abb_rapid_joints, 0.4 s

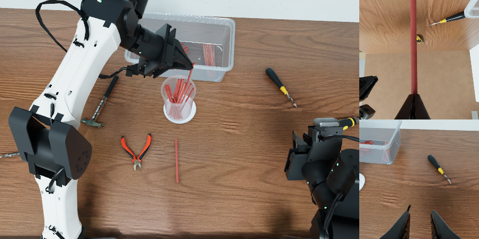R joints -7 32 34 -33 -11 -7, 244 -253 230, 87 7 -49, 8 -100 0, 20. L joints -20 123 125 -76 50 -111, 396 -7 264, -4 -79 -62, 100 -6 1, 2. Camera 1 -2 858, 40 1 -91, 4 -100 0
T_ROB_R: MoveAbsJ [-7.3,31.6,34.4,-33.2,-10.8,-6.7], vmax, fine, tool0;
T_ROB_R: g_MoveTo 20.5;
T_ROB_L: MoveAbsJ [-19.8,122.5,124.7,-75.8,49.7,-111.2], vmax, fine, tool0;
T_ROB_L: g_MoveTo 2.2;

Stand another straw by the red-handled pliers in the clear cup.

T_ROB_R: MoveAbsJ [38.4,42.3,37.2,-39.6,26.2,23.6], vmax, fine, tool0;
T_ROB_R: g_MoveTo 26.1;
T_ROB_L: MoveAbsJ [-18.1,118.8,101.8,-59.5,50.1,-108.1], vmax, fine, tool0;
T_ROB_L: g_MoveTo 0.0;
